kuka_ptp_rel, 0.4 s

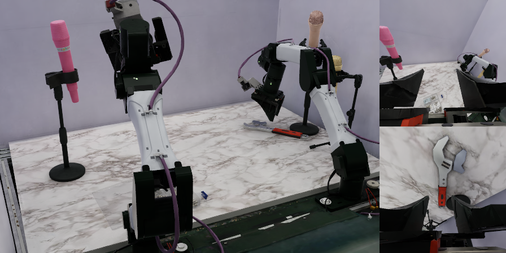R joints -8 140 133 -76 -10 -46, 473 -372 70, 16 14 -98, 62 -79 -2, 59. L joints -11 34 59 -11 11 -17, 220 218 438, 90 -36 25, -42 -88 23, 87. Camera -772 567 671, 83 -40 -39, -43 -90 0

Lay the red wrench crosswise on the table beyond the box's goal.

R: PTP_REL {A1 -0.09, A2 -0.20, A3 -4.10, A4 3.83, A5 -0.10, A6 -0.01}
R: GRIP(58.1)
